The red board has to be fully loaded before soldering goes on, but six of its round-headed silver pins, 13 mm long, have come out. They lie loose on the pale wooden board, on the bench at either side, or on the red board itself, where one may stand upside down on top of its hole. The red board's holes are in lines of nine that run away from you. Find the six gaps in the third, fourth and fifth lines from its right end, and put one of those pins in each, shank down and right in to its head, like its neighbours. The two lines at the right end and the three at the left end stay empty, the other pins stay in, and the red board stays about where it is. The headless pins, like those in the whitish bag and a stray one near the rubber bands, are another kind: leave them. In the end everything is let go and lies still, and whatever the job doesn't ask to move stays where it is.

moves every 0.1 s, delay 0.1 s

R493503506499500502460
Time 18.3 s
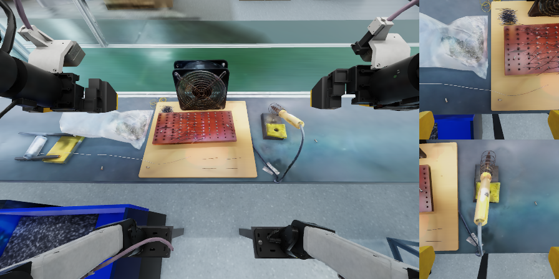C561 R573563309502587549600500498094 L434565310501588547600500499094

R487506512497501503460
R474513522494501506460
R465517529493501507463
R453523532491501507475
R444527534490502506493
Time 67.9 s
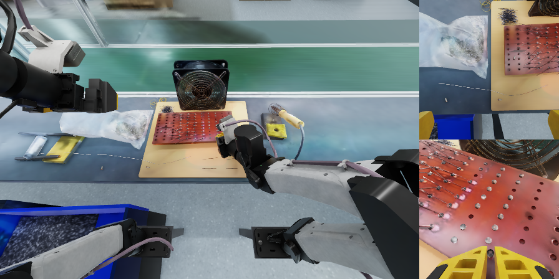C561 R511623324457550575586498550004 L434565310501588547600500499094

R495492499501499503496
R498493500
R499494500
R500495501
R500498500
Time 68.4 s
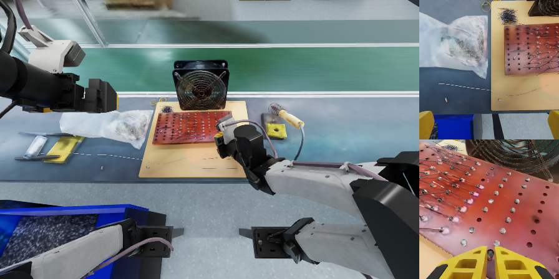C561 R509621324455548575586500551004 L434565310501588547600500499094

hold
hold
hold
hold
hold
hold
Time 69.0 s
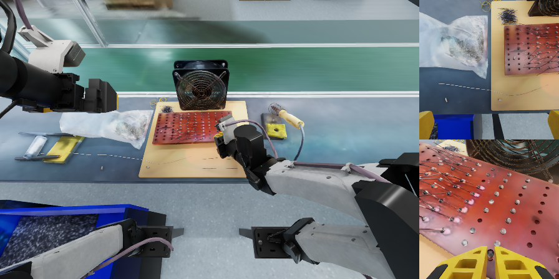C561 R509621323455548575586500551004 L434565310501588547600500499094

R501504500499500499496
R501509499497500498496
R501509499497500498496
R501509500
R500508500
R501510500498500499496
R500512500497500498496
R500514501497500498496
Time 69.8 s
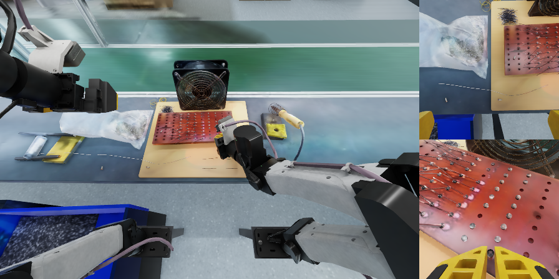C561 R510622323456550574586500551004 L434565310501588547600500499094

R499512502498500499496
R499510503499500500496
R498505504501500501496
R498500505502500501496
R500504502500500500496
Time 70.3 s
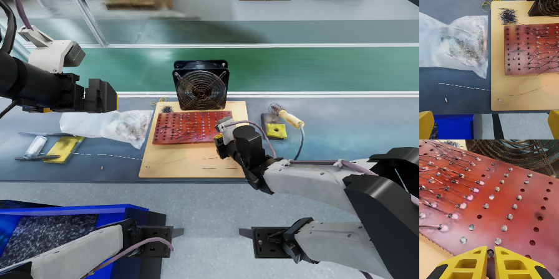C561 R509623324455549575586500551004 L434565310501588547600500499094

R501509499497500498496
R501509499497500498496
R501508499
R500506500
R500506500
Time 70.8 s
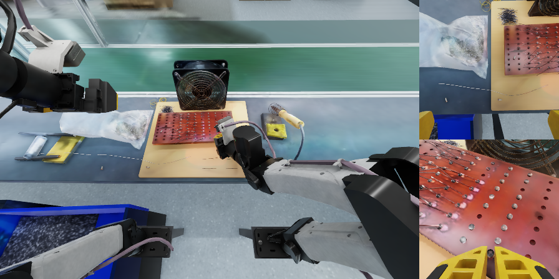C561 R509623323455549575586500551004 L434565310501588547600500499094

R500506500
R500506500
R500506500
R500506500
R500505500
R501505500
R501503500
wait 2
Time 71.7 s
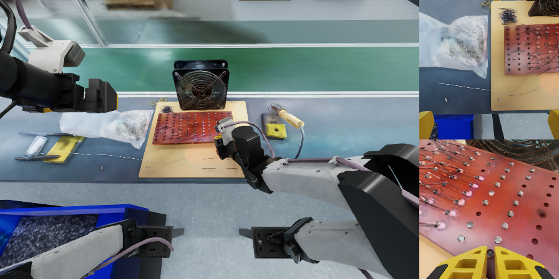C561 R509625323456551574586500551004 L434565310501588547600500499094

hold
R501499500501500500514
R500499500501500500506
hold
hold
hold
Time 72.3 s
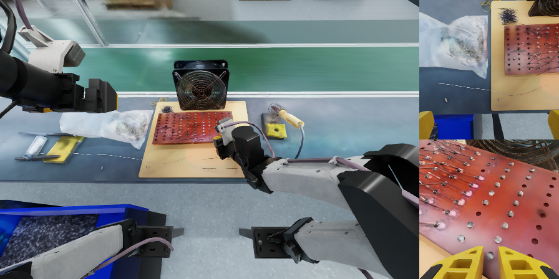C561 R509625323456551574586500551010 L434565310501588547600500499094

hold
hold
R500486502504500502500 L506502503502505498460
R500471505507500504500 L513504507505510497460
R503452509510501506500 L519516519508515495460
R506436513513502506500 L523524526510520495463
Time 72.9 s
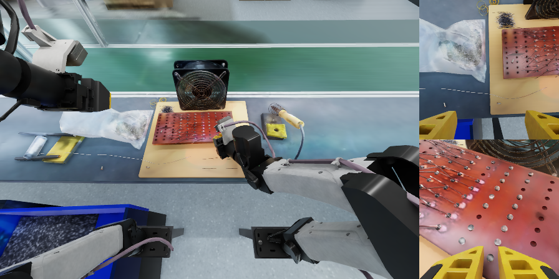C561 R509620324455548575586500551010 L435566314504586551600498494043

R515426520511505504507 L527540533512523495475
R524418526509507503507 L530552538513525496493
R537415526506509501500 L533564531512525496500
R545416522503510499500 L534570523511525496500
R552419515500511497500 L533576511509523497500
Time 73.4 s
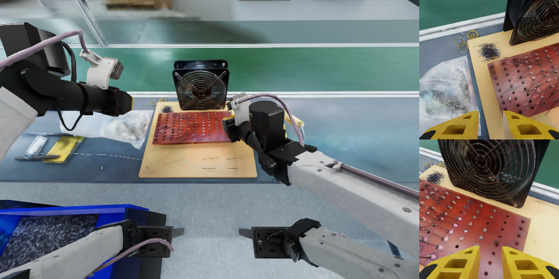C561 R520600330464548580591498542016 L441585330520573565596500471019

R555419511499512496500 L532578504508521498500
R558418505499512497500 L528572494504517498500
R560417501499513497500 L523564488501514498500
R562423492497513497500 L517547487500510499500
R562430486495514497500 L514536488499508499500
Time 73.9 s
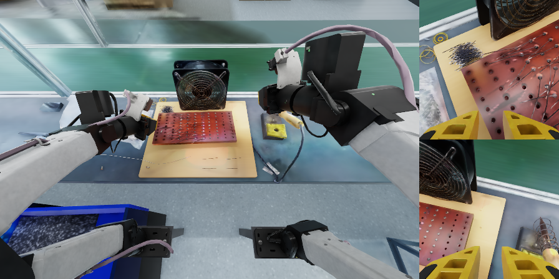C561 R545575331484562577597496523016 L449612333533564569588504454019

R558453475489513498500 L511524491499506499500
R554472467483513499500 L509517493499505499500
R541484464484511501500 L508511495499504499500
R531487468487509502500 L507508495499504499500
R519491473491506502500 L507507496499504499500
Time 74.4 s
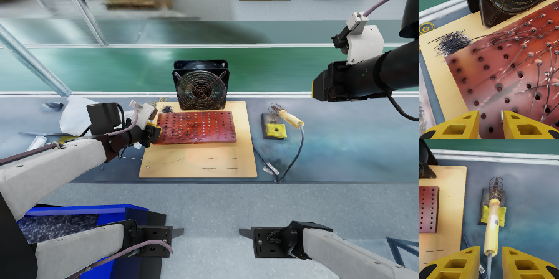C561 R570563315502583556600497501016 L451618331535564568587504451019

R512493480494504502500 L507507496499504499500
R506494487497502502500 L507507496499503499500
R504493491 L506507496499503499500
R502491496 L505506496
R500491497 L504503498
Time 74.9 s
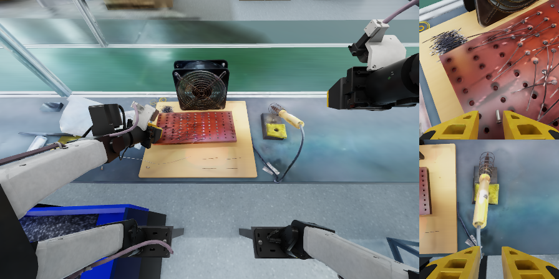C561 R573564310503587549600499497016 L452620330537565567586503449019

R499491498 L502501499
R500491498
R500491498
R500491498
R500492498
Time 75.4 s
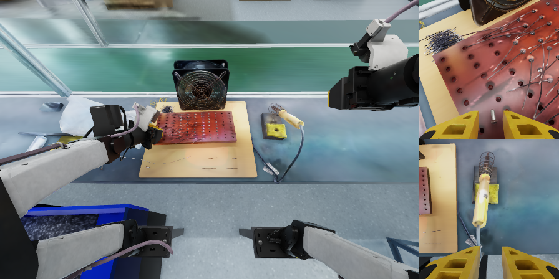C561 R573563310502587550600499497016 L453620330538564566586503448019

R499495498
R499497499
R500497499
R500497499
R500498499
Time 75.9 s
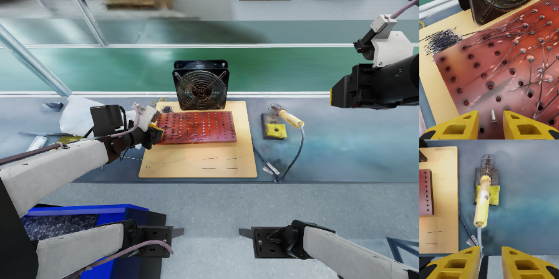C561 R573562310502586551600500497016 L453620330538564566586503448019

hold
hold
hold
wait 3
L500505499499500500500
L501510498497501499500
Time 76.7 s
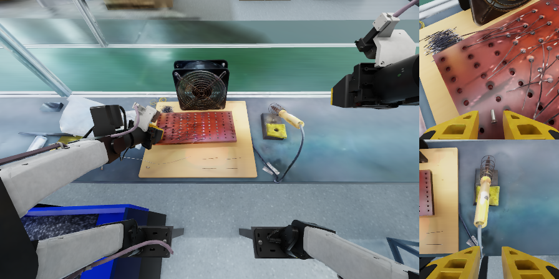C561 R573562309502586551600500497016 L453620330538564566586503448019

L501511498496501499500
L502508498497501499500
L502503499
L501502499499500500500
L501503499
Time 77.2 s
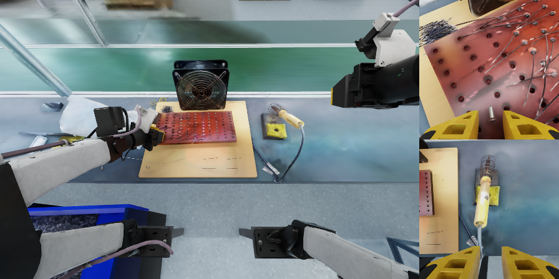C561 R573562309502586551600500497016 L453624329539567564585500448019

L501503499498500500500
L501502499
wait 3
L501501500499500500482
L501501500499500500482
hold
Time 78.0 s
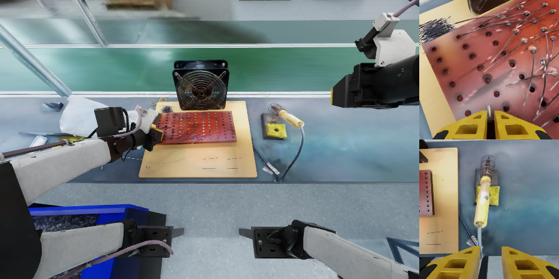C561 R573562309502586551600500497016 L453624329539567564585500448004

hold
hold
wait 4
L499490502503500500497
L498480505507500501497
L498459517513501505497
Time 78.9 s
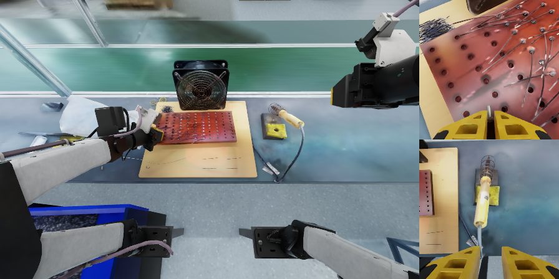C561 R573562309502586551600500497016 L453624329539567563585500448004

L497439530520502509497
L503421541522506517497
L509414543520509523497
L522434537512516531497
L530455532506520536497
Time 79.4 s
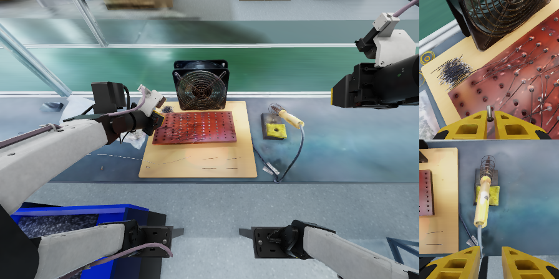C561 R573562309502586551600500497016 L458607339535567565579516441004

L536482524499525541497
L536497518496528543497
L535498513497531544497
L535495512499534543497
L535495507499536542497
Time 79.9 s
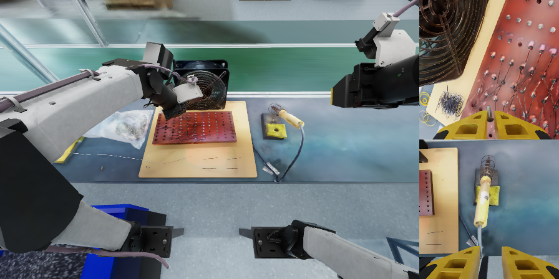C561 R573562309502586551600500497016 L480606341515592537527532409004

L534496505499537541497
L532496501499539540497
L531496499499540538497
L526503492496539537497
L522510487493538535497
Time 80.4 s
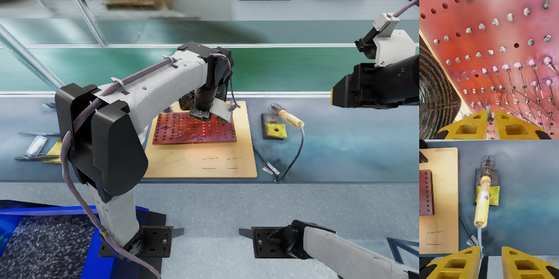C561 R573562309502586551600500497016 L495610336485596523467517407004

L515516487492530529497
L510518491493524523497
L503515500498514513497
L500513506501508507497
L497508508502504503497
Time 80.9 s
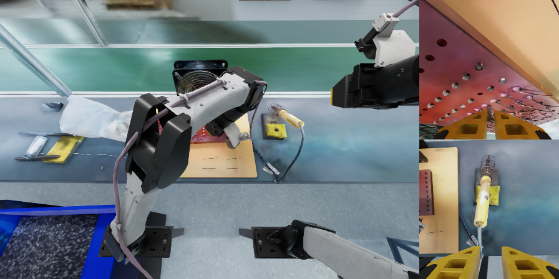C561 R573562309502586551600500497016 L502619327461590518435487425004

L497509506502502502497
L496508504
L497505504
L497503504
L498503504
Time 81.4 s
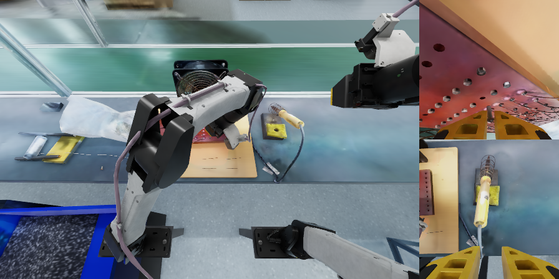C561 R573562309502586551600500497016 L502621328460590519435487425004

L498503504
L498503504
L497502503
L497500502
L498500502
L499499502
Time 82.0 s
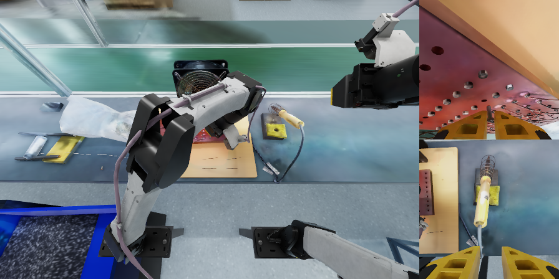C561 R573562309502586551600500497016 L502622328459589520434486426004

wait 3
L500501501
L499504502500500501497
L498506501
L498507500499500502497
L498508499
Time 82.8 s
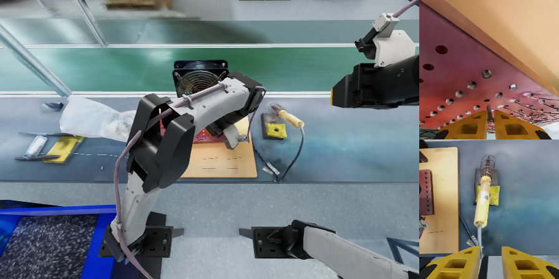C561 R573562309502586551600500497016 L502622329459589521434487426004

L498508499498500502497
L498507499
L497506500499500503497
L496504501500500503497
L496504501500500504497
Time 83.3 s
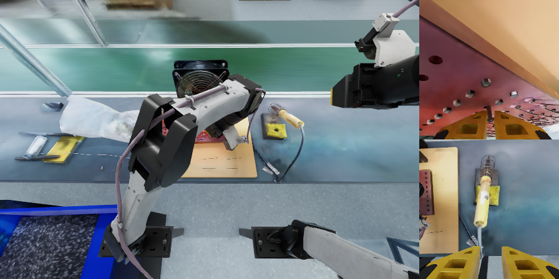C561 R573562309502586551600500497016 L501623329458588521434486427004

L496504502500500504497
L496504502500500504497
L499504501499500501497
L500504500
L500504499
L499504499
L499504499
L499504499
L499504499
L500504499
L500504500
L500504500
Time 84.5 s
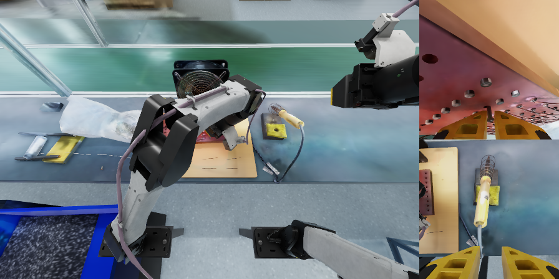C561 R573562309502586551600500497016 L501624330456587522433485427004

L500504499
L499503499
L503501501500499497497
L506498503501499495497
L507498503501499494497
L508498503501499493497
L505498502501499495497
L503500501500499497497
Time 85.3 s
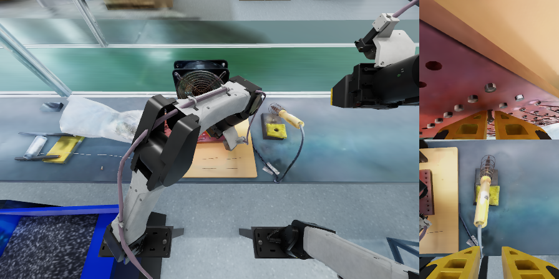C561 R573562309502586551600500497016 L501625330456587522433485427004

L500500500499499499497
L498500499499500500497
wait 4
L500499499499499499514
L500499499499499499506
hold
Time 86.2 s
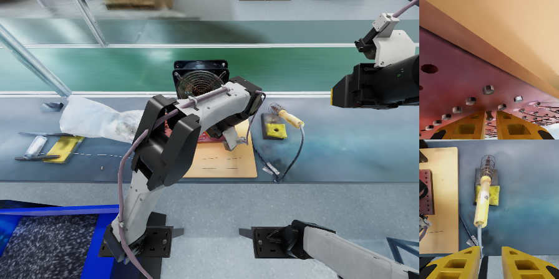C561 R573562309502586551600500497016 L501625330455587521433484427013

hold
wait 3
L501490502502499496500
L501480503504498494500
L495468507507493489500
L490456511509489484500
